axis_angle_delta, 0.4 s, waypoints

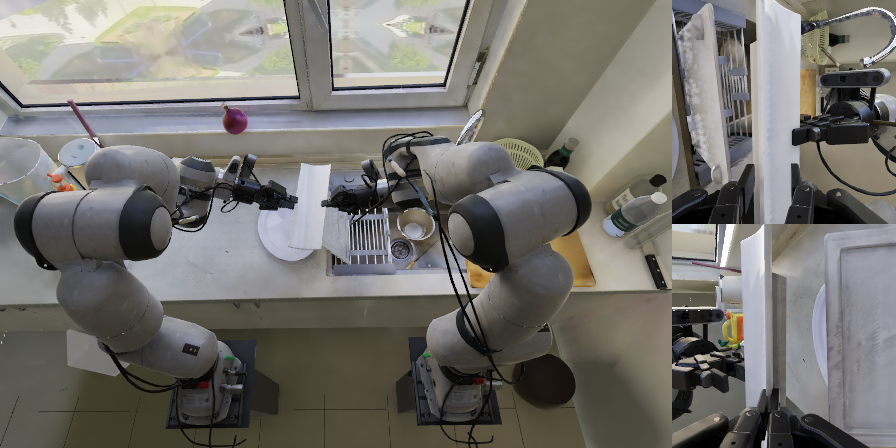R 439 1 216, 7 92 -38, -5 -38 -92, 5. L 436 102 232, -7 -92 -40, -4 -40 92, 35. Camera -168 -44 1180, 49 1 -87, -1 -100 -2

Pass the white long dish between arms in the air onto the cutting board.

right position: -3.3 -14.6 -2.5; rotation: -0.52 0.08 -0.85 9.5; gripper: 0.0
left position: 0.3 4.4 2.4; rotation: 0.87 0.24 0.43 0.8; gripper: 3.5
